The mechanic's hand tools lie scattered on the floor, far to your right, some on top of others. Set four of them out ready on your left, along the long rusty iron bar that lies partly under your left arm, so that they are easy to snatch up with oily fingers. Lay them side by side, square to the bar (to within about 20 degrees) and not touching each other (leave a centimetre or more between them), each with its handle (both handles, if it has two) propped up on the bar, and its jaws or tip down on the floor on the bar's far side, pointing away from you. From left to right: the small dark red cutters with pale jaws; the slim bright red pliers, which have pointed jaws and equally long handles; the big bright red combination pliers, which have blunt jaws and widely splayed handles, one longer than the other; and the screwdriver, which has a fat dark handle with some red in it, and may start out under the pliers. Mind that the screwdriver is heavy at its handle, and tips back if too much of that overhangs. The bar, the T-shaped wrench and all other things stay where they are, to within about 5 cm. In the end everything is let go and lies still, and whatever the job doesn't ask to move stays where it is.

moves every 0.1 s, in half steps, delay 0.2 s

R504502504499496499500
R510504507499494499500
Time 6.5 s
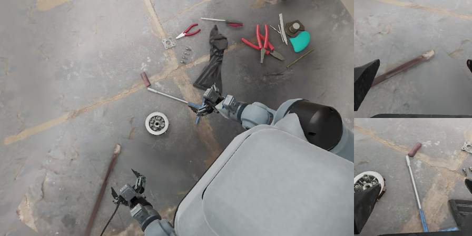C580 R517783324433561543552496586102e641702252 L444782241445559559574501567101e541703132

R524508521499486496500
R535514527497480491500
R549516541499474487500
R553520543496470487500
R558522550497468486493
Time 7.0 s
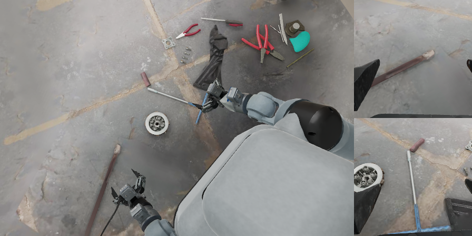C580 R522784328430565530538497593102e645698263 L444782241445559559574501567101e541703132

R558522550499468484493
R558520550499468484493
R556520549499470484500
R558522550500470486500
R555520550500470486500
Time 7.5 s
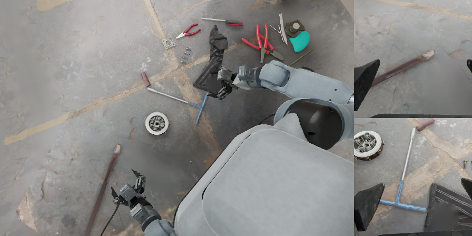C580 R536789338433574508508497600094e650689286 L444782241445559559574501567101e541703132

R558520553502470484495
R555518553503468486495
R556522551503468486495
R556522549503470486500
R556522549504470487500
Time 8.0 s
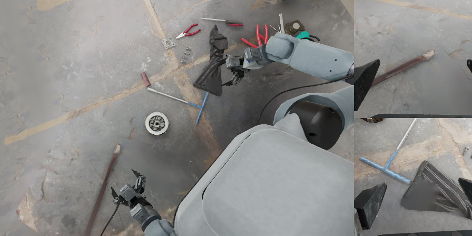C580 R549794349443581489478497597089e647681306 L444782241445559559574501567101e541703132

R555522550504470487500
R556522551506470486495
R556520551506470486495
R556518549507470487494
R555518550507470487500
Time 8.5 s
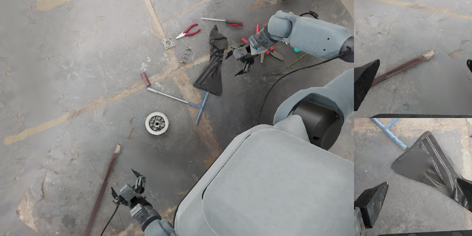C580 R562799360457588478450498587084e640679320 L444782241445559559574501567101e541703132

R553518549507468487500
R550518551509470489500
R550518551510470490500
R552518547509470492500
R551518546509470492493
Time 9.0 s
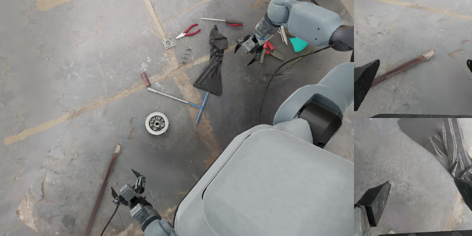C580 R576803371474593474426498568081e634682327 L444782241445559559574501567101e541703132

R549518547511472492493
R548516546510472493493
R551516546510470493500
R549518547511470494500
R549518544511470494500
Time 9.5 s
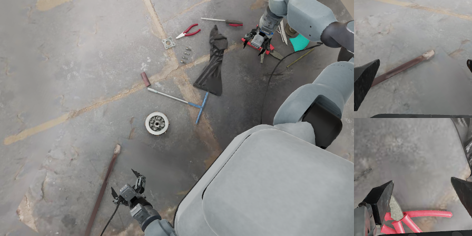C580 R590808383488597477410499543072e628684331 L444782241445559559574501567101e541703132

R555516544511470494500
R572514550514466492500e457414568
R583518550514462492494e446432562
R587518554514460492494e442450555
R576510546510470493495e453466541
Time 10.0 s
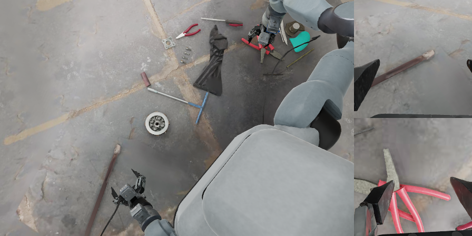C580 R597813391494599485402498522070e621676341 L444782241445559559574501567101e541703132

R569512542510476493500e462490527
R552520533509480494500
R528522520506488497500
R511522511
R510522504
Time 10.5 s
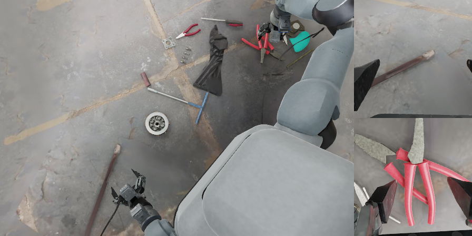C580 R608817400499600492400499502066e613673347 L444782241445559559574501567101e541703132

R508520503501498499500
R510516501
R510514501
R506516500e480512505
R503516500e477512505
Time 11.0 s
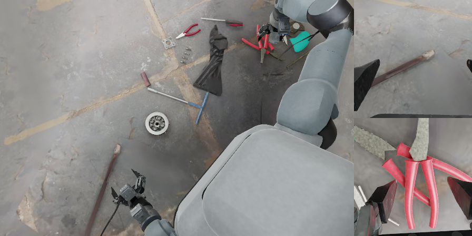C580 R609822401499600493400500501066e610677347 L444782241445559559574501567101e541703132

R503508503
R503502506
R501500504
hold
hold
